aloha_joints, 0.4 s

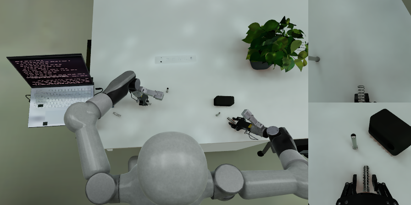R joints 76 91 -126 -76 63 -20 40, 334 -468 25, 49 51 -71, 72 -70 -1, 36. L joints -92 17 123 -62 -43 7 -57, 471 69 56, -11 -30 -95, -94 34 0, 16. Camera 51 46 1277, 32 -2 -95, -4 -100 1
[-1.602, 0.301, 2.155, -1.077, -0.742, 0.126, -0.999, 0.23, 1.322, 1.585, -2.197, -1.320, 1.107, -0.354, 0.701, 0.52]

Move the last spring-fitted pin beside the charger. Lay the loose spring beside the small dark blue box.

[-1.635, 0.434, 2.134, -1.204, -0.846, 0.386, -0.872, 0.00, 1.440, 1.642, -2.020, -1.536, 0.842, 0.194, 0.700, 0.52]
